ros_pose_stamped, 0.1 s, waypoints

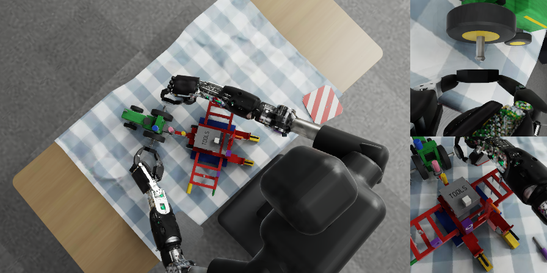R 561 35 44, 31 58 -75, 71 38 59, 47, tips 15 14 146, -2 85 141, -2 40 81, -17 39 79, -33 39 78. L 472 220 43, 57 -78 -25, 75 37 54, 47, tips 7 16 147, 22 86 138, 14 40 79, 28 40 75, 44 41 72. Camera 292 112 1104, 7 -7 -99, -70 -72 0
right_pose: {position: {x: 0.5614, y: 0.0352, z: 0.0440}, orientation: {x: 0.428, y: 0.832, z: 0.353, w: 0.004}}
right_gripper: {position: 0.0469}
right_thumb: {thumb_x: 0.0154, thumb_y: 0.0141, thumb_z: 0.1464}
right_index: {index_x: -0.0017, index_y: 0.0846, index_z: 0.1407}
right_middle: {middle_x: -0.0021, middle_y: 0.0399, middle_z: 0.0813}
right_ring: {ring_x: -0.0167, ring_y: 0.0389, ring_z: 0.0792}
right_little: {little_x: -0.0331, little_y: 0.0394, little_z: 0.0784}
left_pose: {position: {x: 0.4724, y: 0.2197, z: 0.0433}, orientation: {x: 0.549, y: 0.568, z: -0.105, w: 0.604}}
left_gripper: {position: 0.0469}
left_thumb: {thumb_x: 0.0069, thumb_y: 0.0160, thumb_z: 0.1472}
left_index: {index_x: 0.0216, index_y: 0.0863, index_z: 0.1377}
left_middle: {middle_x: 0.0137, middle_y: 0.0404, middle_z: 0.0790}
left_ring: {ring_x: 0.0280, ring_y: 0.0398, ring_z: 0.0752}
left_little: {little_x: 0.0442, little_y: 0.0405, little_z: 0.0720}

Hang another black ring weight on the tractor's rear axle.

right_pose: {position: {x: 0.5614, y: 0.0409, z: 0.0420}, orientation: {x: 0.428, y: 0.831, z: 0.355, w: 0.001}}
right_gripper: {position: 0.0309}
right_thumb: {thumb_x: 0.0154, thumb_y: 0.0140, thumb_z: 0.1464}
right_index: {index_x: -0.0016, index_y: 0.0845, index_z: 0.1406}
left_pose: {position: {x: 0.4720, y: 0.2203, z: 0.0425}, orientation: {x: 0.549, y: 0.568, z: -0.105, w: 0.604}}
left_gripper: {position: 0.0316}
left_thumb: {thumb_x: 0.0069, thumb_y: 0.0159, thumb_z: 0.1472}
left_index: {index_x: 0.0216, index_y: 0.0862, index_z: 0.1377}
